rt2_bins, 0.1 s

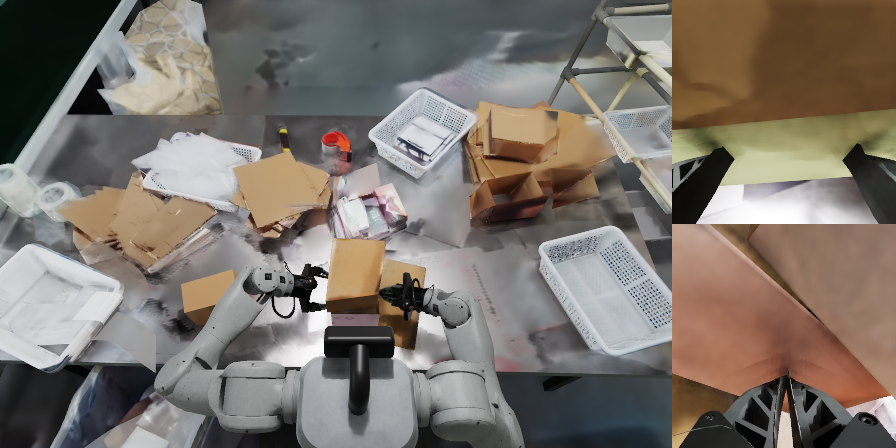R 378 -87 119, 35 83 -44, 71 6 70, 4. L 379 63 118, 15 -79 -59, -97 0 -25, 82. Camera -149 24 1281, 56 2 -83, 2 -100 -1

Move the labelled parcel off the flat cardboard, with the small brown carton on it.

0 128 130 128 128 127 129 242 127 130 128 128 128 129 0
